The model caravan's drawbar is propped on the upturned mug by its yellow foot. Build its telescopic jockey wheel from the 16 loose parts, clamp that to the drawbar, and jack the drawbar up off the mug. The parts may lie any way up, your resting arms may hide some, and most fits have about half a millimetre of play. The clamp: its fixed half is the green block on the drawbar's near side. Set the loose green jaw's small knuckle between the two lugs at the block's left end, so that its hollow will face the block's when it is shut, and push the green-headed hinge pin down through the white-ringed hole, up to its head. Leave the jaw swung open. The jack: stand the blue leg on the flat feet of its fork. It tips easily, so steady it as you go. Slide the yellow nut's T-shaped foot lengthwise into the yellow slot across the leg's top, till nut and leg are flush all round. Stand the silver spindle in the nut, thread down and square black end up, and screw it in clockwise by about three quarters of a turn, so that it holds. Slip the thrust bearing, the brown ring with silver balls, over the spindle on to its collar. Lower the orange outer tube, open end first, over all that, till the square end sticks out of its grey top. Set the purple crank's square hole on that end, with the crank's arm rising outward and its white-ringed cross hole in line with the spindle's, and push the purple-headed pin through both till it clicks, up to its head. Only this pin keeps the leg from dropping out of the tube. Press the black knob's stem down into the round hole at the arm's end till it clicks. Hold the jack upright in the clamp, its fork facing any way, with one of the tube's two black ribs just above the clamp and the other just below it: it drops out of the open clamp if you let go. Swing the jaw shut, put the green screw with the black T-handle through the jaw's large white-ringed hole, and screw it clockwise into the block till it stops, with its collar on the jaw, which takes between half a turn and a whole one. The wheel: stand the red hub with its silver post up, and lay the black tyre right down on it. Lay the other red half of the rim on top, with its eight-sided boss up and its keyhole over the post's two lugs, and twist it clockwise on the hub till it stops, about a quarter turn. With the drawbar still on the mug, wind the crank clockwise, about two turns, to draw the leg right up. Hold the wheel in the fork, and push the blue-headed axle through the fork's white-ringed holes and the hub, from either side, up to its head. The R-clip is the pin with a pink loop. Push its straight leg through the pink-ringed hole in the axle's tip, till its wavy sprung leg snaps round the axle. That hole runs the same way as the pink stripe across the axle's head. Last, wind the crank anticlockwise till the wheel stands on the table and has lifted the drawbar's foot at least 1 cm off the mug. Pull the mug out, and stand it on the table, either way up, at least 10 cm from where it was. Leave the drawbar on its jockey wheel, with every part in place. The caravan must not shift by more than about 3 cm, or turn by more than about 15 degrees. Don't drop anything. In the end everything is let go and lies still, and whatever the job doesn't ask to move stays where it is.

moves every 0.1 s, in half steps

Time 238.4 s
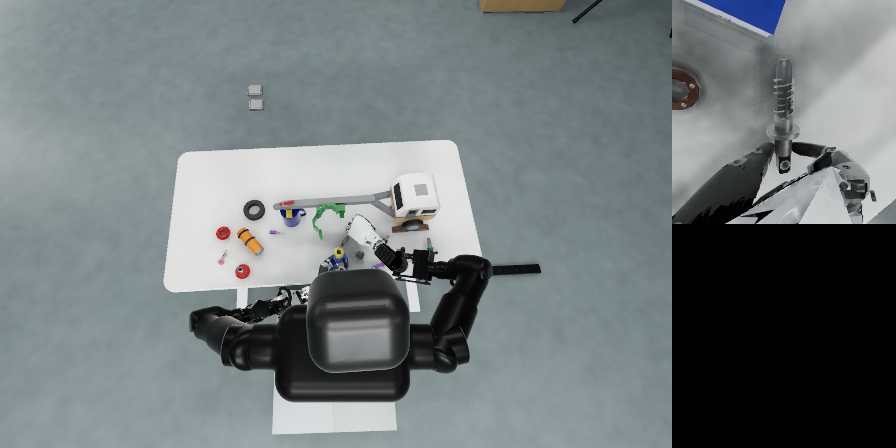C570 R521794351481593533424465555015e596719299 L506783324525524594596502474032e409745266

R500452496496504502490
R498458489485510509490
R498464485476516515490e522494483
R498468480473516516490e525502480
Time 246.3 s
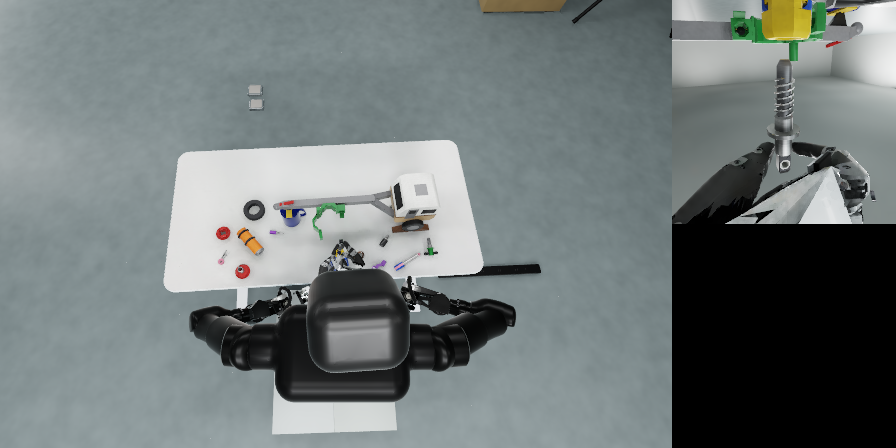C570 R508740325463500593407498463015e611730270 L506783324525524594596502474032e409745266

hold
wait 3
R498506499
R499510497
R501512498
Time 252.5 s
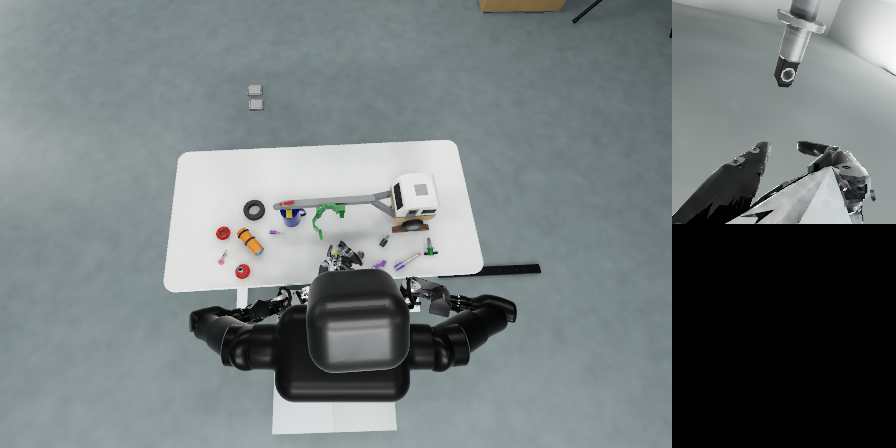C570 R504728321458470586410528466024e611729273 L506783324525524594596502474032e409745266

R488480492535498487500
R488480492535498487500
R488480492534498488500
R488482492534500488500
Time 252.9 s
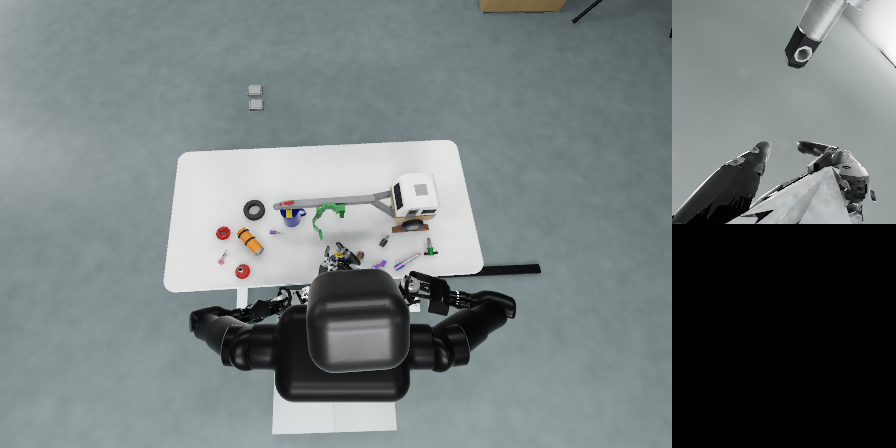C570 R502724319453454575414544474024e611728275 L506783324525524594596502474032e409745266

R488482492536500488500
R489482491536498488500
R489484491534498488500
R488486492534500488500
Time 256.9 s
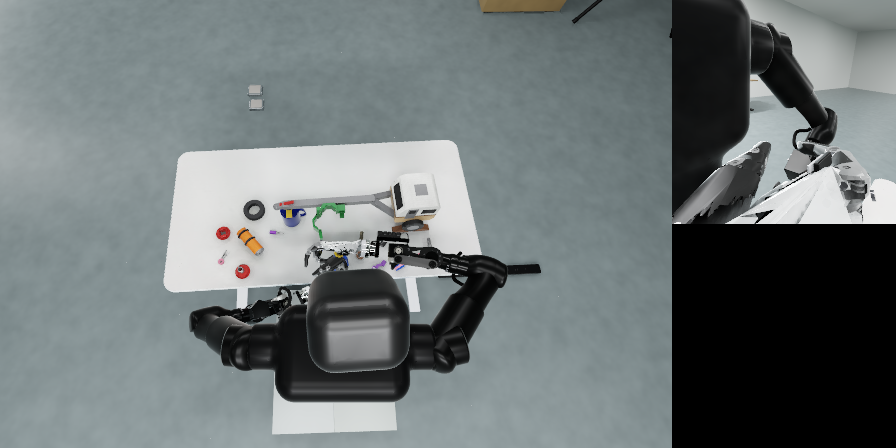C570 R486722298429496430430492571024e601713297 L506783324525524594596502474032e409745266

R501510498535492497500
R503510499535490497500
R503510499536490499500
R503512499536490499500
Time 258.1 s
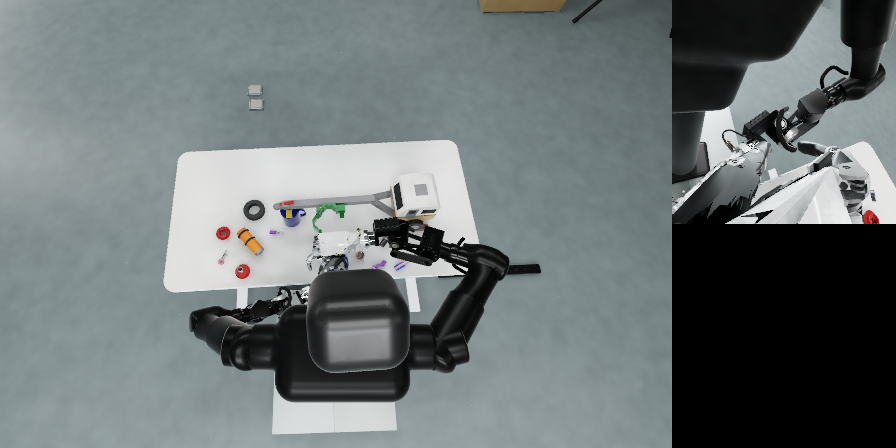C570 R489731301447556436416455530024e598703301 L506783324525524594596502474032e409745266

R508510505534488498500
R509512508534486498500
R511512509535486497500
R510510511535486497500
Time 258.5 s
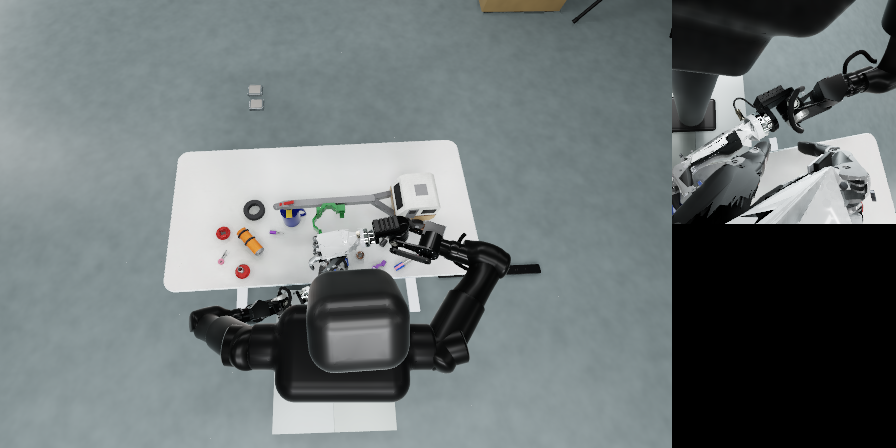C570 R491734302453570446413452512024e598700302 L506783324525524594596502474032e409745266

R511510509535486497500e499492502
R513510513533486497500e499492502
R514510511531486496500
R514510516534484495500
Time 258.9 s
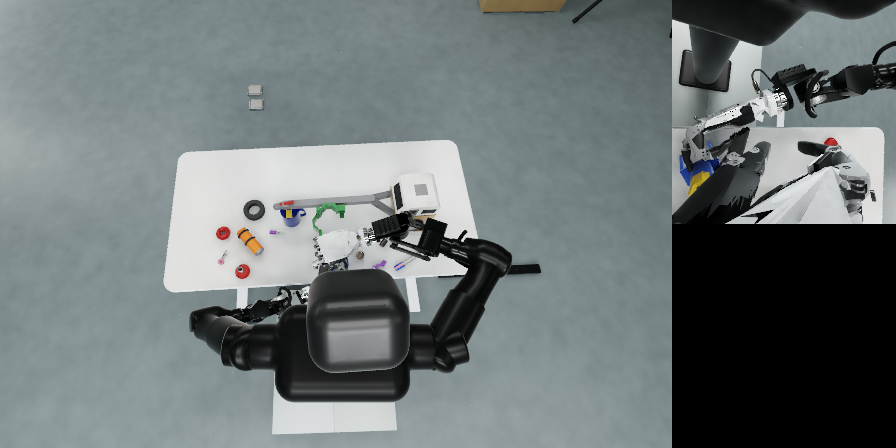C570 R494737306461584463412454488024e597697303 L506783324525524594596502474032e409745266

R514508516535484497500
R514508519533484497500
R515508517533482497500
R518508521532482494500e494464501
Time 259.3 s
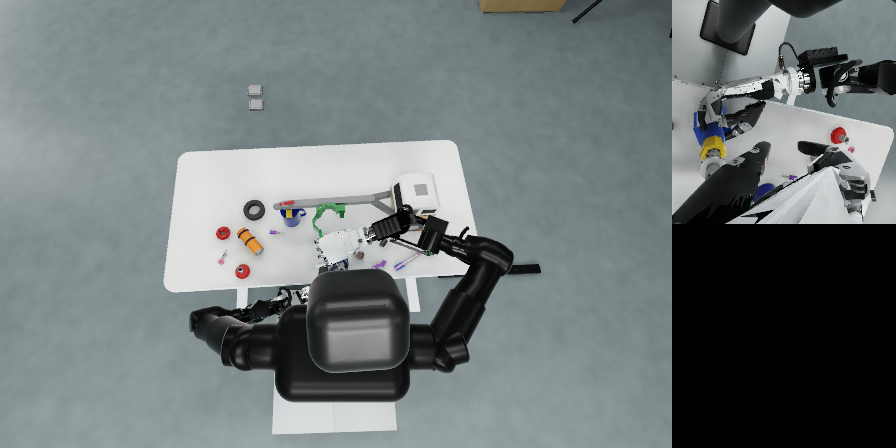C570 R497739309467592479414462467024e596693303 L506783324525524594596502474032e409745266

R519506522532482494500e493456500
R519498529534480495500
R522500528532478494500
R521494535535478494500
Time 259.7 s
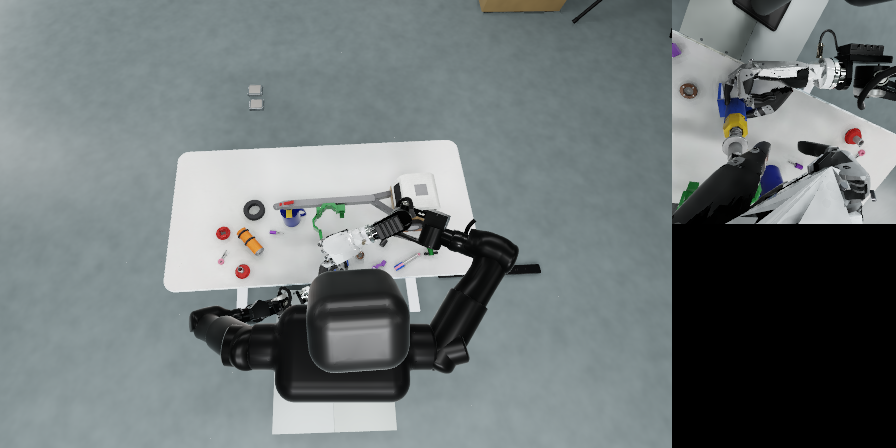C570 R502741315474596495418475448024e593681302 L506783324525524594596502474032e409745266

R519490538537478495500
R520492539534476491500
R521496537533476490500e460434489
R510496533528480494500
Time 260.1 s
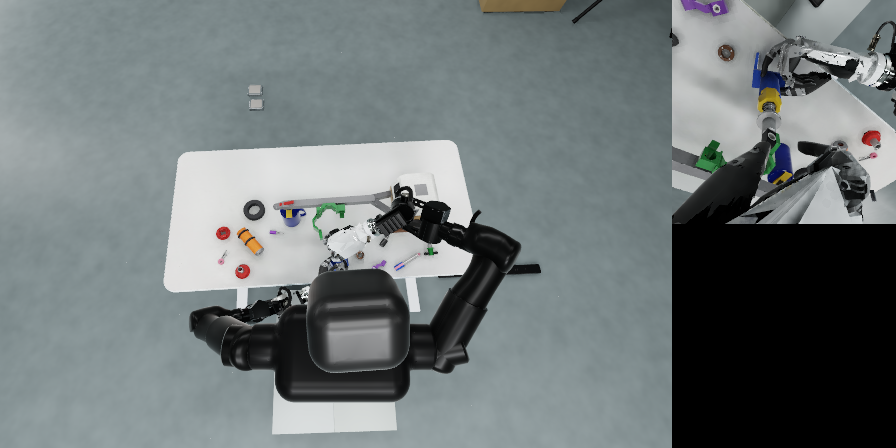C570 R506740323478597513427493432025e587668301 L506783324525524594596502474032e409745266

R511514524518486495500
R506526513508492495500
R500528504
R497522501
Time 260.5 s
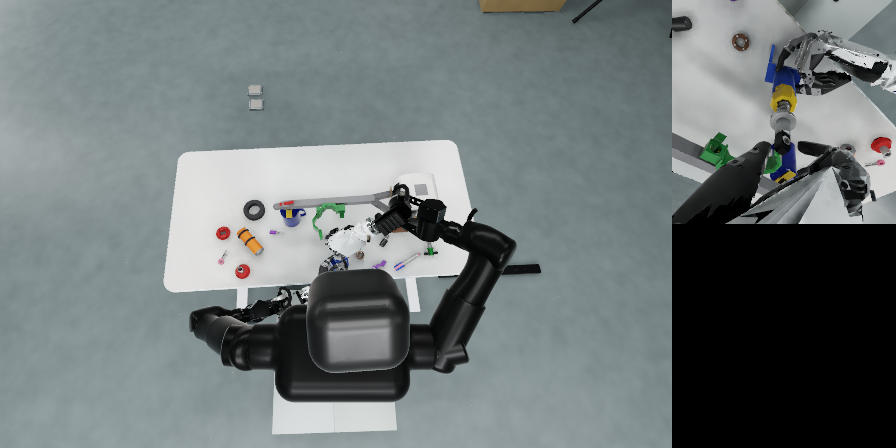C570 R507744325480596518430499429025e585669302 L506783324525524594596502474032e409745266

R498518499
R500516500
R500516500
R500514500
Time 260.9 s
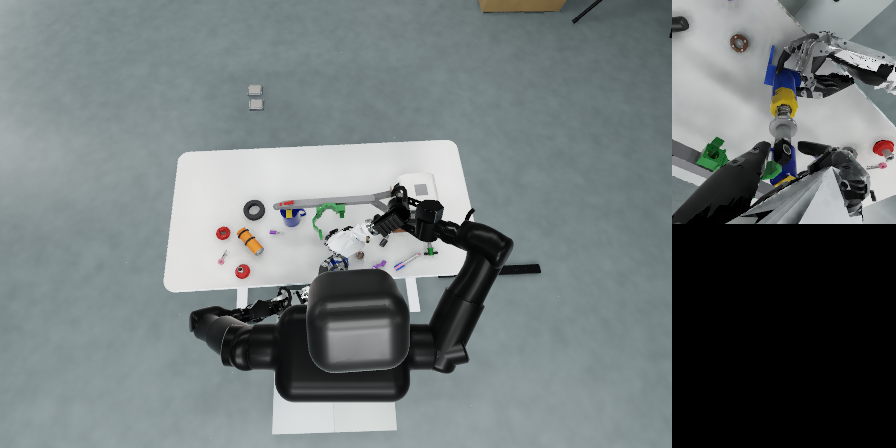C570 R507747326480596518430499428025e584670303 L506783324525524594596502474032e409745266

R498514499
R497516501
R500512500
R501506498
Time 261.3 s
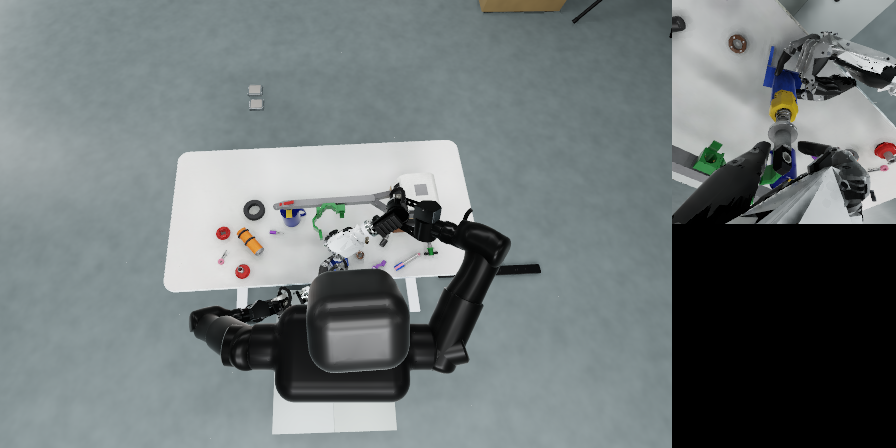C570 R507749326480596518430499428025e584671304 L506783324525524594596502474032e409745266

hold
hold
hold
R500502500500500500473
R500502500500500500473
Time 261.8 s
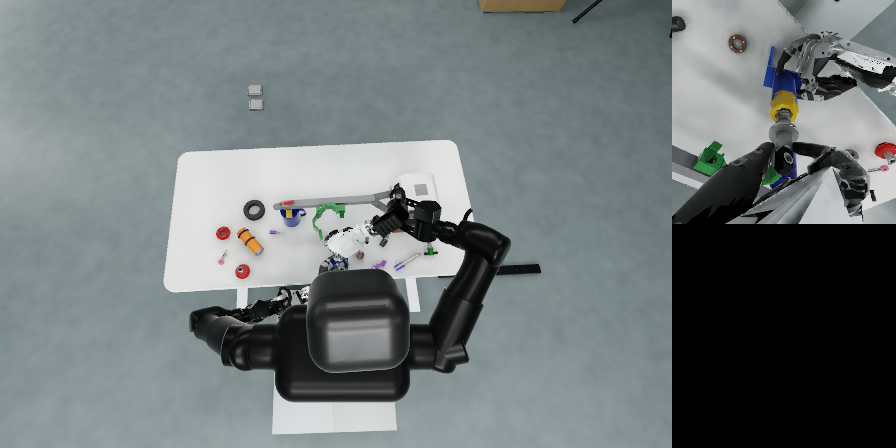C570 R507749326480596518430499429015e584671304 L506783324525524594596502474032e409745266

R500500500500500500489
R500500500500500500489
R501500498500500500489
R501500498
hold
R500500500
hold
R500502500500516500490
R500502500500532500490
R504500498500536500490
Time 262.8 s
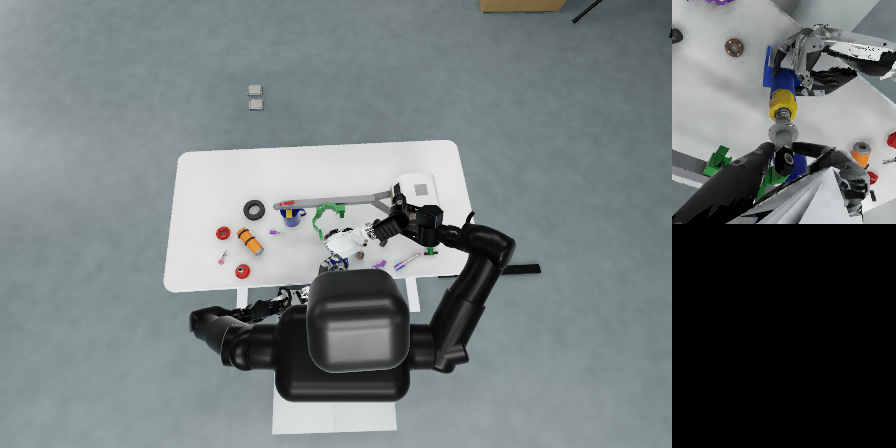C570 R506749326482596521420498440015e586670302 L506783324525524594596502474032e409745266

R504500498500536500490
R504502498500536500490
R504502498498536499490
R504502498498536499490
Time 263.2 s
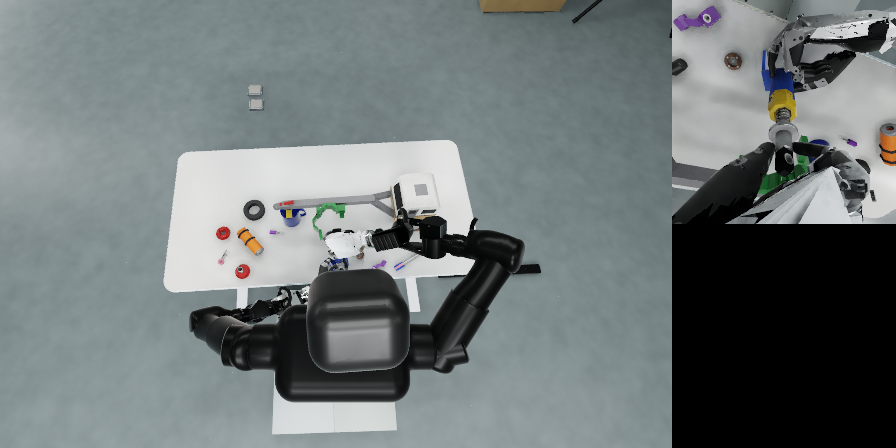C570 R507749325488596524407497463015e589668299 L506783324525524594596502474032e409745266

R502502497500536500490
R503502495500536500490
R503502495499536497490
R502502497499536497490
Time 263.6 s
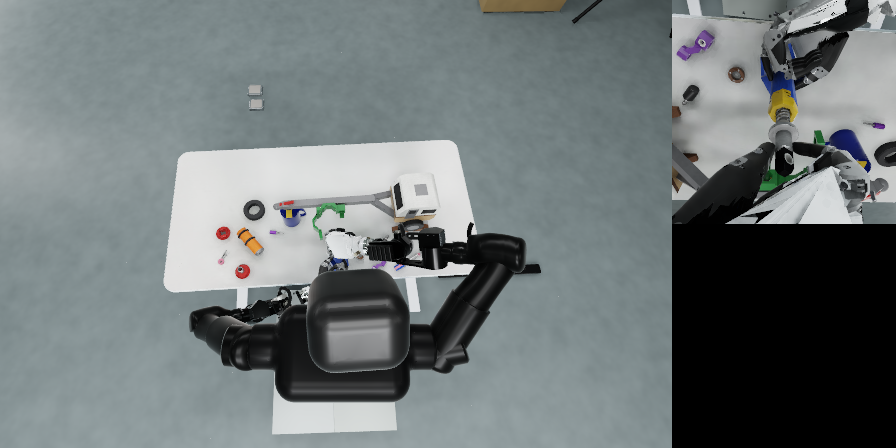C570 R507750324495596526400497491015e589667299 L506783324525524594596502474032e409745266

R500502496500534500490
R500502496500534500490e488510511
R500502496498534499490
R500506496498534499490
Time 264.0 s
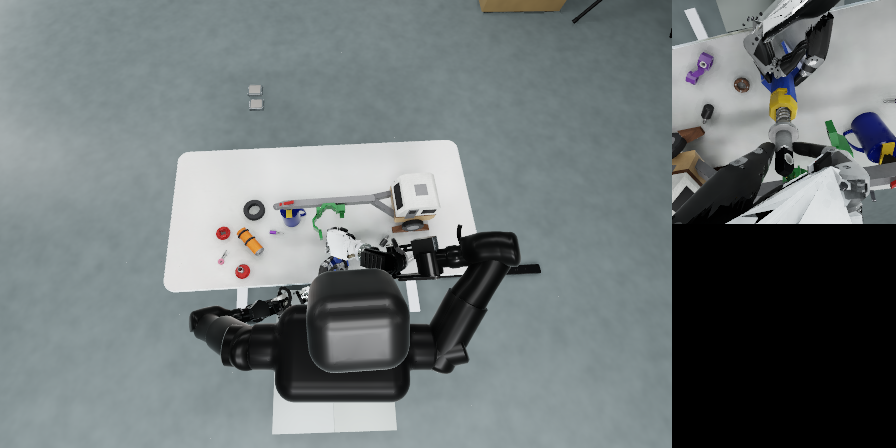C570 R508749324501596527402496518015e586668301 L506783324525524594596502474032e409745266

R499506494499534497490
R499504494499520497490
R499504494
hold
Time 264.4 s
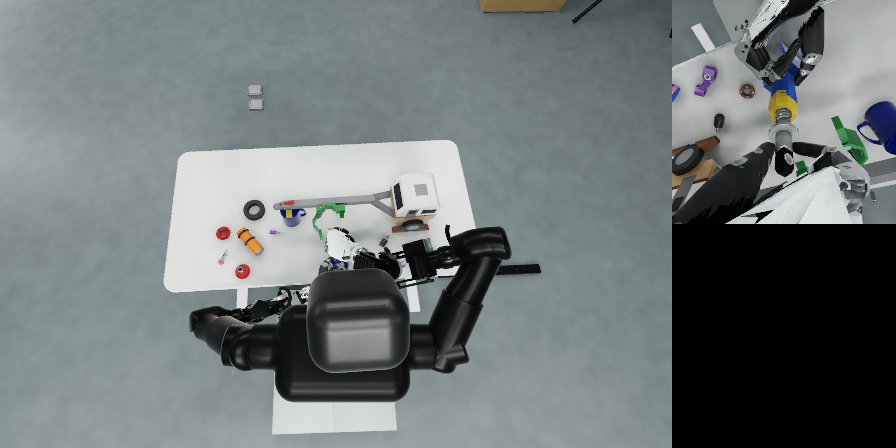C570 R507750323505596526404497529015e582668303 L506783324525524594596502474032e409745266

hold
hold
R499500497500498500519
R499500497500498500519
R501500498500500500515
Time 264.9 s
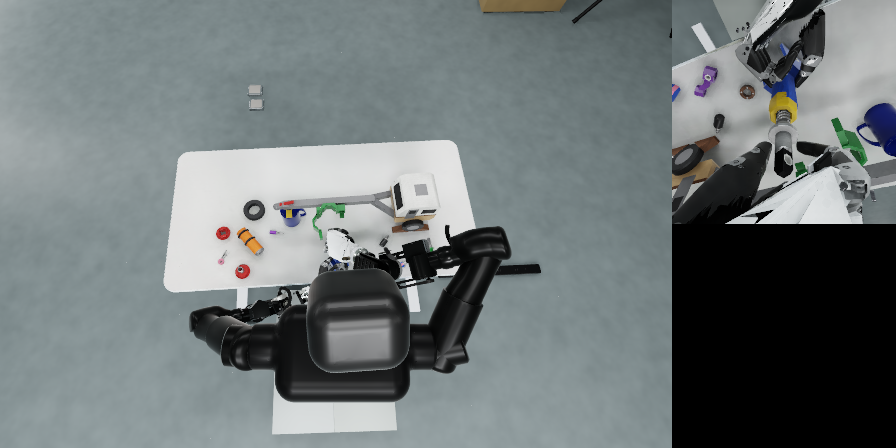C570 R507750323505596526404498529023e582668303 L506783324525524594596502474032e409745266

hold
hold
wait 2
R499500502500484500500
R499500502500468500500
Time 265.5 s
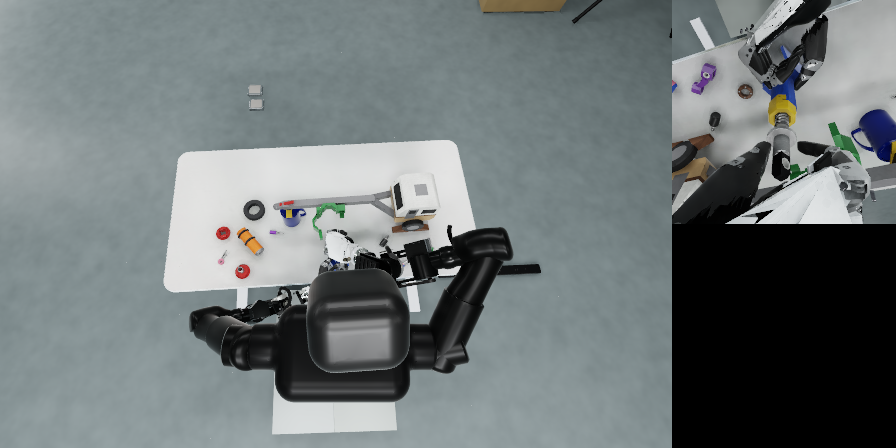C570 R507750322503596527402498520024e583668302 L506783324525524594596502474032e409745266

R506498506500466500500
R505498508500468500500
R505498508500468500500
R503498507502466501500
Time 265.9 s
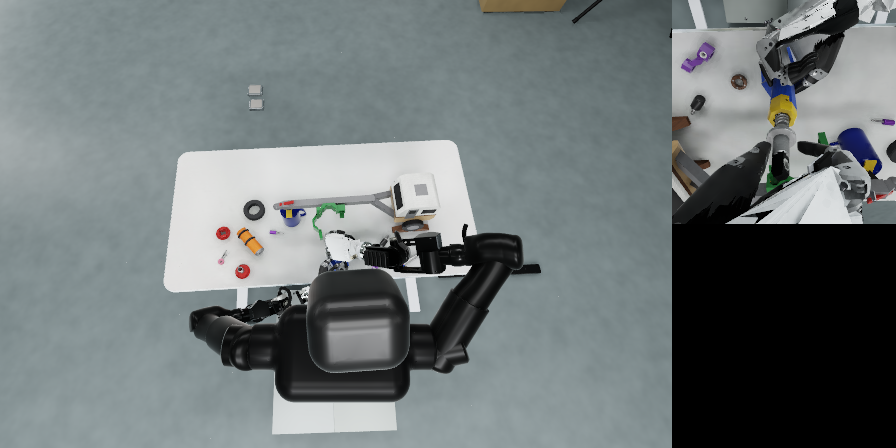C570 R507750323496596527400498493024e589668300 L506783324525524594596502474032e409745266

R503498507502466501500
R503500507500466500500
R503500507500466500500
R503500507500466500500
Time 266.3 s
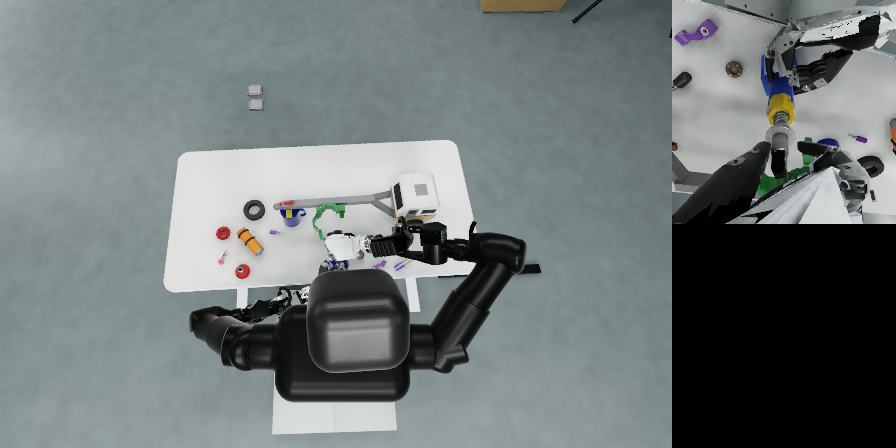C570 R507750324489596525406498467024e590669299 L506783324525524594596502474032e409745266

R503500507500466500500
R501502506500464500500
R501502506500464500500
R500502504501464498500
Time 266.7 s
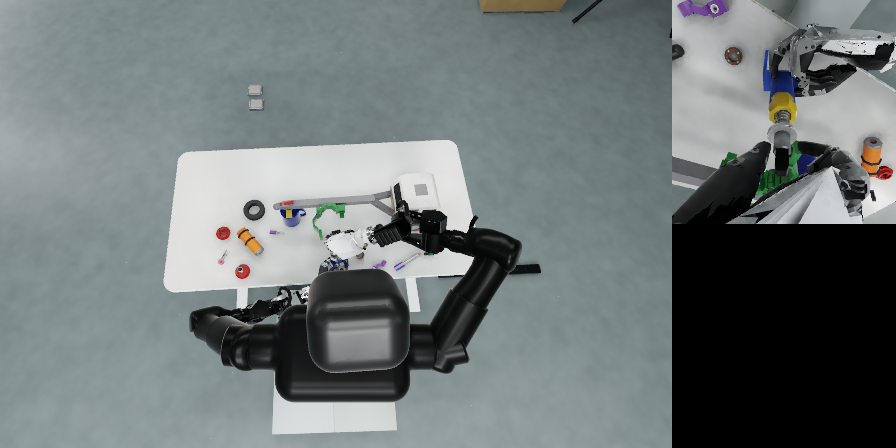C570 R507750325483596521418498443024e589671301 L506783324525524594596502474032e409745266

R500502504501464498500
R499502502500464500500
R501504503500478500473
R498504503501494498473
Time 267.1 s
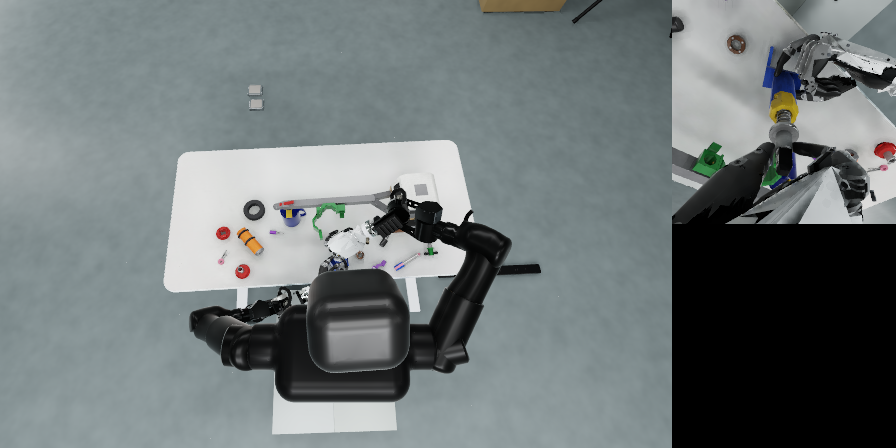C570 R507750326479596518430498429015e585673304 L506783324525524594596502474032e409745266

R499502502501500498489
R500502500500500500489
R500500500500500500489
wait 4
R500502500500516500490
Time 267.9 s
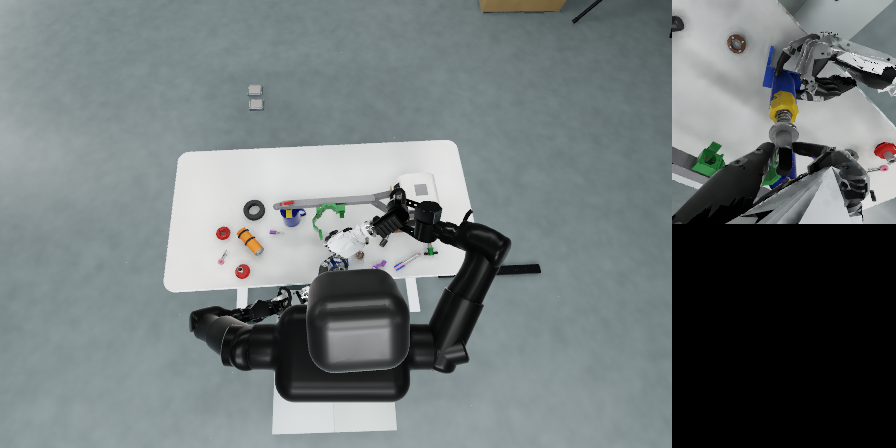C570 R507750326480596518430498428015e585673304 L506783324525524594596502474032e409745266

R500502500500532500490
R503500499500536500490
R504500498500536500490
R503500499500536500490
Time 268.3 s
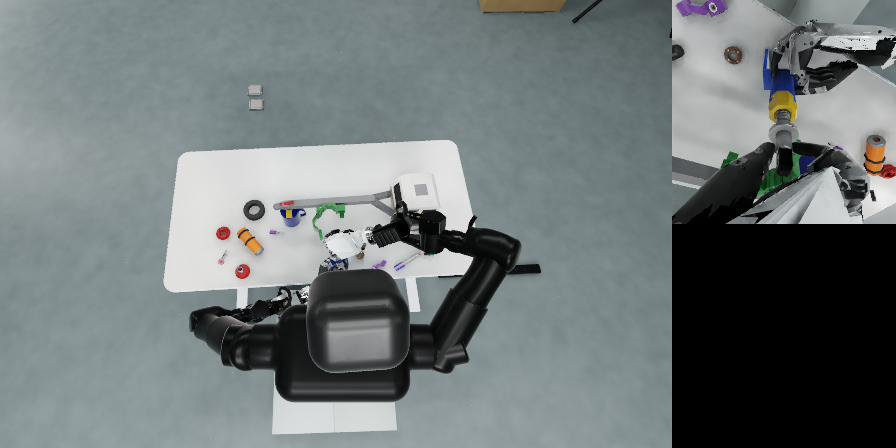C570 R507750325485596523413498451015e589671301 L505783324525524594596502474032e409745266

R503502499500536500490
R504502498500536500490
R504502498500536500490
R504502498498536499490
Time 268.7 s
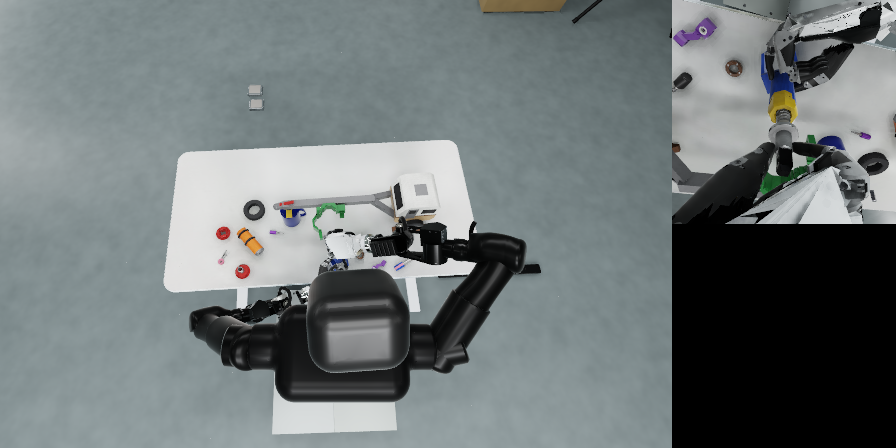C570 R507750325491596526403497476015e591669299 L506783324525524594596502474032e409745266

R502502497498536499490
R501502498500536500490
R499502497500534500490
R500502496501534498490
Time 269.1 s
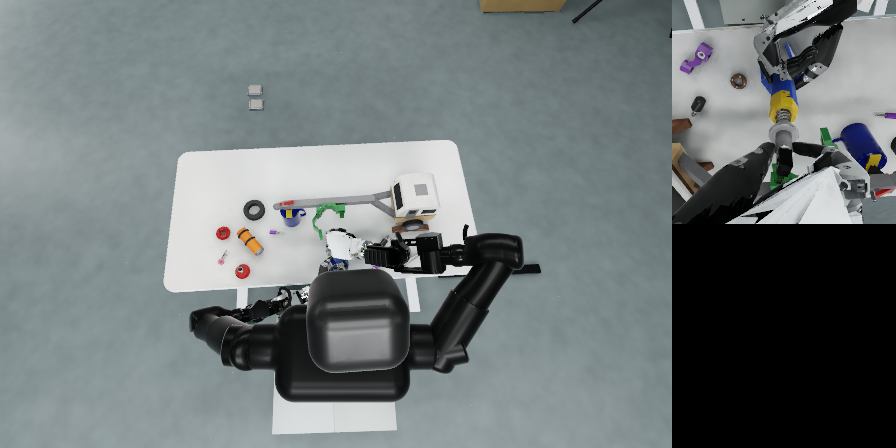C570 R508750324498596527400497504015e589669300 L506783324525524594596502474032e409745266

R500502496501534498490
R499502497501534498490
R499504497498534499490
R499504497498518499490
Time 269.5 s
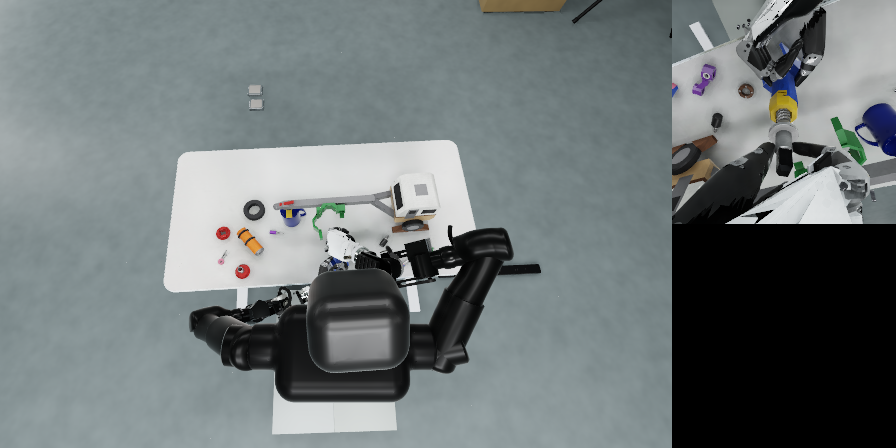C570 R508750323505596526404497528015e584670303 L506783324525524594596502474032e409745266

R499504497
hold
hold
R498500499500500500525
R498500499500500500525
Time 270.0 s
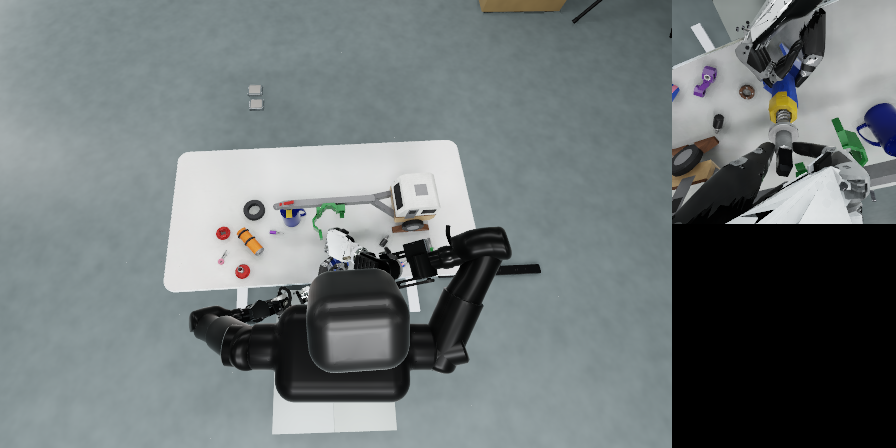C570 R507750323505596526404497529015e583670303 L506783324525524594596502474032e409745266

R500500500500500500516
R500500500500500500505
hold
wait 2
R500500500500484500500
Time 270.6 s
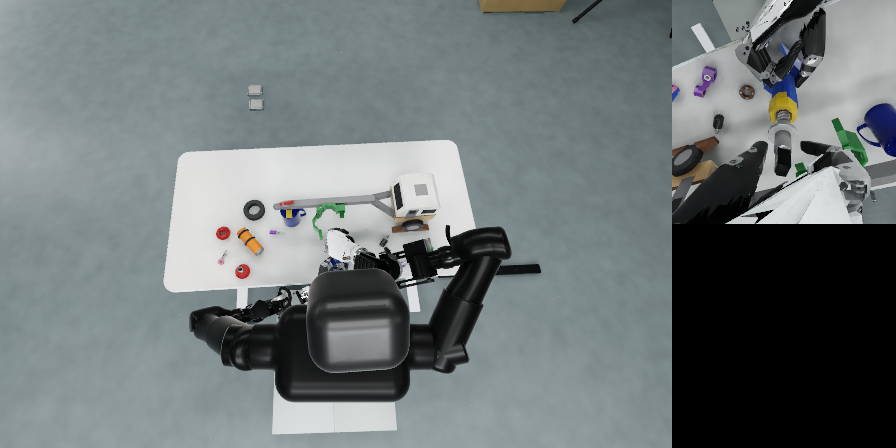C570 R507750323505596526404497529029e583670303 L506783324525524594596502474032e409745266

R500500500500470500500
R504498505500468500500
R503496507502466501500
R502496508502466501500
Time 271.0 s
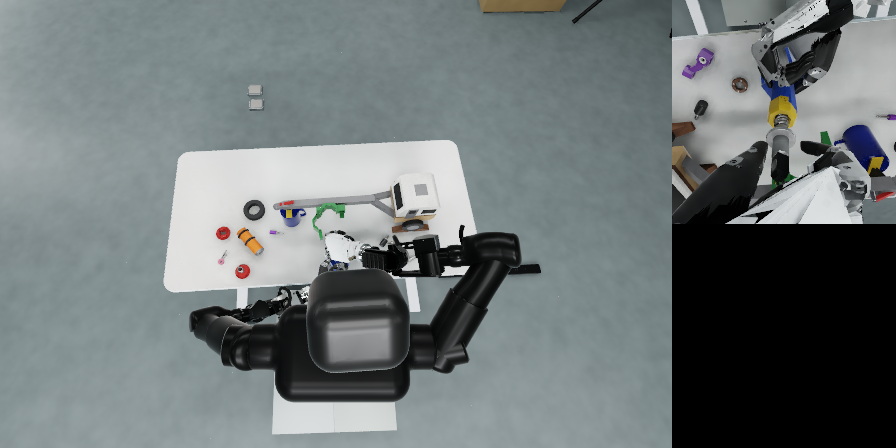C570 R507751323498596527400498499030e589669300 L506783324525524594596502474032e409745266

R504498509500468500500
R505498508500466500500
R503498507500466500500
R503498507500466500500
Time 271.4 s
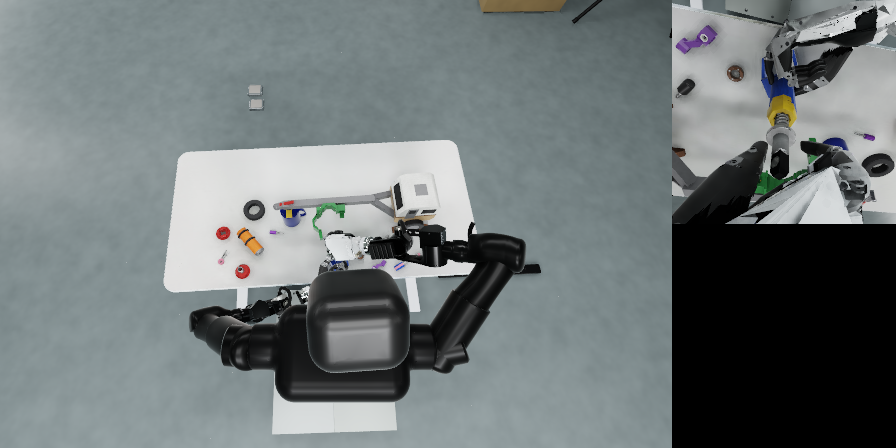C570 R507750324491596525404498473030e591670299 L506783324525524594596502474032e409745266

R503498507502466501500
R503500507502466501500e502518508
R501502506500466500500
R500502504498466499500
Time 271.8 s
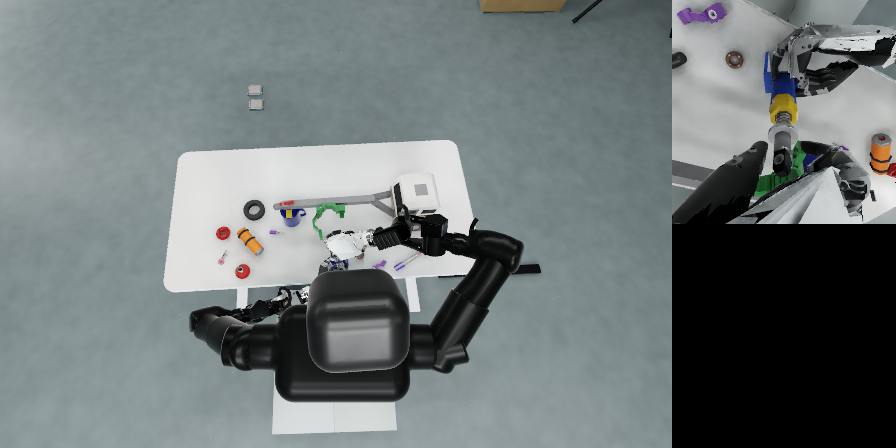C570 R507750325485596522414498449030e591673301 L506783324525524594596502474032e409745266

R498502503500464500500
R498502503500464500500
R500502504500464500500
R498500503500478500468e476498511
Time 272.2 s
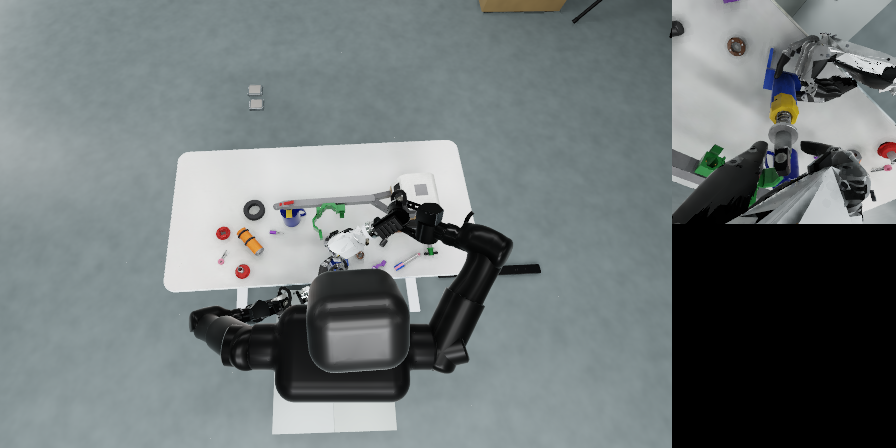C570 R507750326480596518429498429022e587675304 L506783324525524594596502474032e409745266

R498502503500494500468e486492503
R496496502502500501490
R497498501502500501490
R497498501500500500490
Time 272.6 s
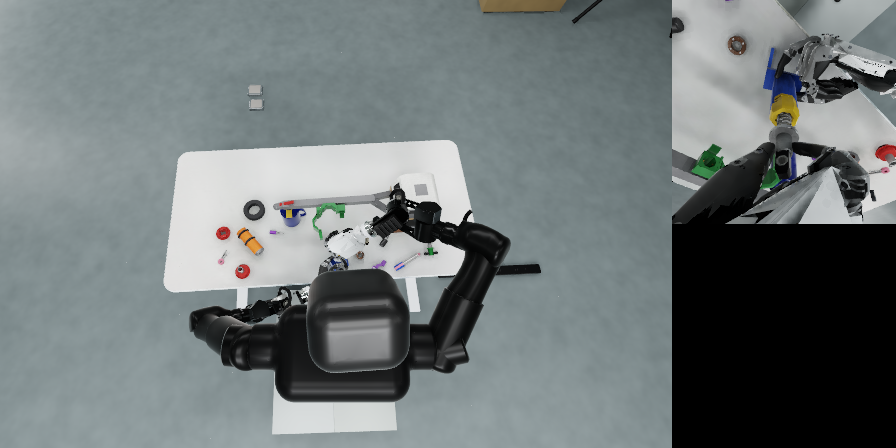C570 R507751326480596518430499429015e585674304 L506783324525524594596502474032e409745266

hold
hold
hold
hold
R500498500502516501490
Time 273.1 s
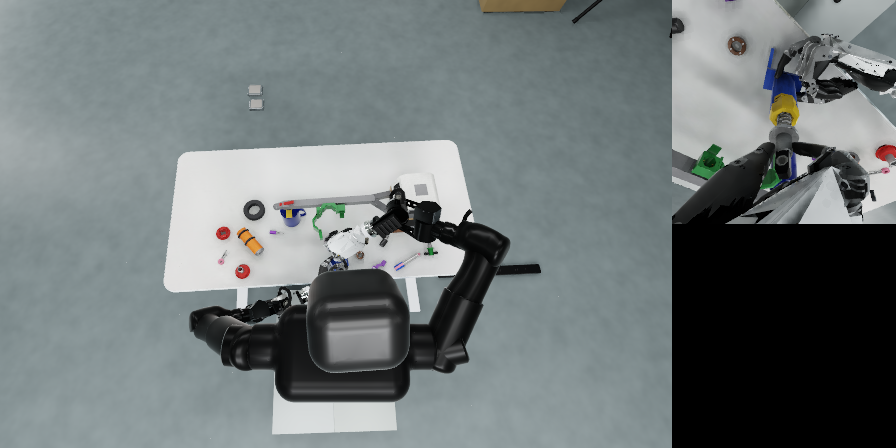C570 R507751326481596518428499430015e585674304 L506783324525524594596502474032e409745266

R500498500502532501490
R501498498499536502490
R501498498499536502490
R501498498500536500490
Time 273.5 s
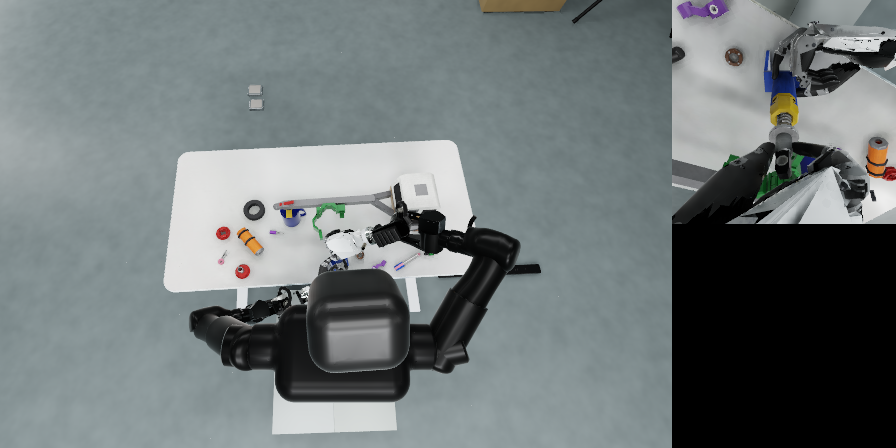C570 R507751326485596522414498448015e589672301 L505783324525524594596502474032e409745266

R501498498500536500490
R501498498502536501490
R502498497502536501490
R502500497500534500490
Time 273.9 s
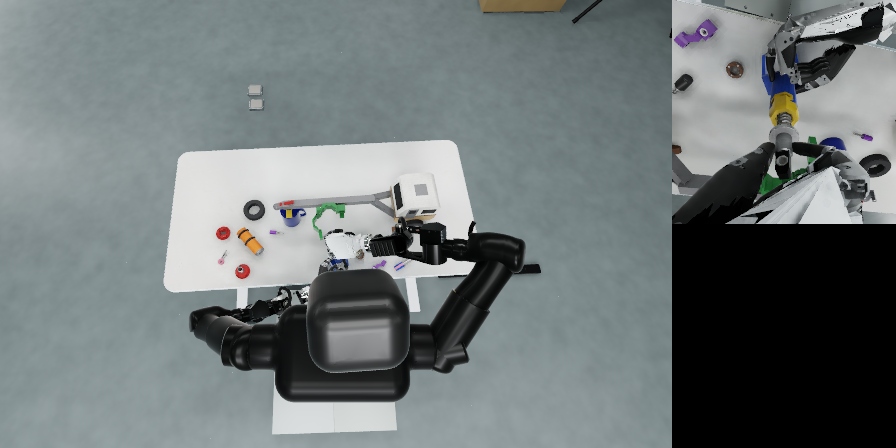C570 R507751325492596525403498477015e591670299 L506783324525524594596502474032e409745266

R501500498500534500490
R501500498500536500490
R500500496500536500490
R499502497501534498490
